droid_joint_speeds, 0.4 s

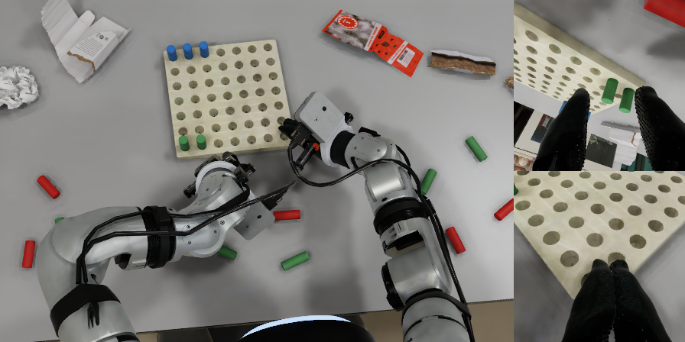R joints -33 -16 13 51 4 7 40, 407 -62 23, 59 64 -49, 74 -67 1, 0. L joints -71 33 -99 -8 38 39 -58, 338 48 66, 55 1 -83, -46 83 -30, 30. Camera 7 31 963, 34 -4 -94, -11 -99 0

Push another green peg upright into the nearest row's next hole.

[0.01, 0.00, 0.00, -0.05, -0.01, 0.05, -0.02, 1.00, 0.41, 0.12, 0.38, -0.41, -0.22, 0.29, 0.17, 0.61]
